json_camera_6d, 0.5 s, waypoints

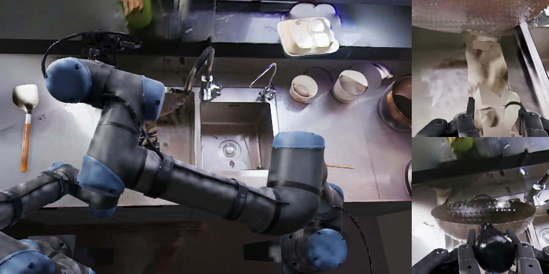R -230 -160 815, 0 -22 98, 99 14 3, 36. L -206 21 1122, 19 -28 94, 98 5 -18, 40. Camera 1396, 8 -36 -93
{"right": {"position": [-0.230, -0.160, 0.815], "rotation": [0.147, -0.965, -0.217, 0.989, 0.144, 0.029], "gripper": 0.036}, "left": {"position": [-0.206, 0.021, 1.122], "rotation": [-0.003, -0.960, -0.281, 0.982, 0.049, -0.181], "gripper": 0.040}}

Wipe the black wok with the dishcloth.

{"right": {"position": [-0.230, -0.160, 0.815], "rotation": [0.147, -0.965, -0.217, 0.989, 0.144, 0.029], "gripper": 0.000}, "left": {"position": [-0.172, 0.019, 1.122], "rotation": [-0.111, -0.952, -0.285, 0.946, -0.014, -0.324], "gripper": 0.002}}
